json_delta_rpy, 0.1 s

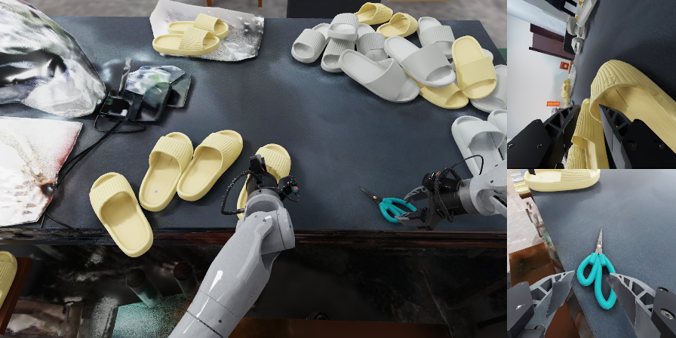R 393 -465 43, 44 37 -82, 64 -77 0, 56. L 604 -154 81, 90 -24 -36, -40 -14 -90, 29. Camera 107 11 771, 57 -17 -81, -29 -96 0

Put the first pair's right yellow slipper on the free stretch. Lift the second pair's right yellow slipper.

{"right": {"position": {"x": 2.5, "y": 6.2, "z": 13.6}, "rotation": {"roll": 1.1, "pitch": -0.4, "yaw": -2.7}, "grip": 0.68}, "left": {"position": {"x": -5.7, "y": 6.2, "z": 3.9}, "rotation": {"roll": -0.4, "pitch": 0.4, "yaw": 0.1}, "grip": 0.38}}
